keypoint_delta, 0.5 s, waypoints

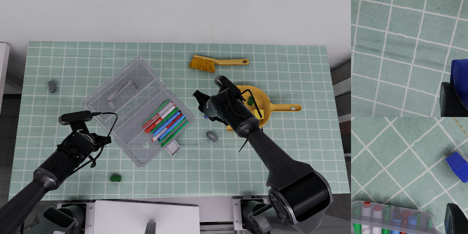R 156 769 193, -2 99 15, 75 12 -65, 19. L -232 763 79, -19 97 15, 97 16 19, 17. Camera 868, 6 98 21, 100 -6 0

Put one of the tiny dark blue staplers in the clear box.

R589504528521502500518496510 L641482459485490528523502519
